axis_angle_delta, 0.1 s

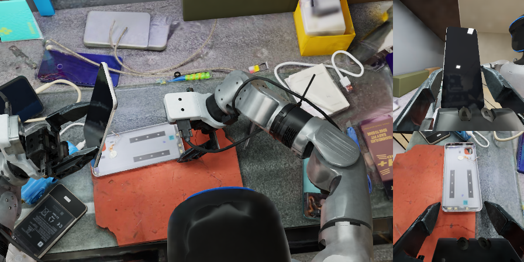R 326 41 24, -8 67 -73, 99 11 -1, 82. L 265 161 217, 15 -88 45, -99 -11 11, 70. Camera -68 46 882, 42 -5 -90, -11 -99 0

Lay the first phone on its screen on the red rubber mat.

right position: 0.0 -1.8 2.3; rotation: 0.97 0.22 0.03 2.2
left position: 0.0 0.0 0.0; gripper: 3.0
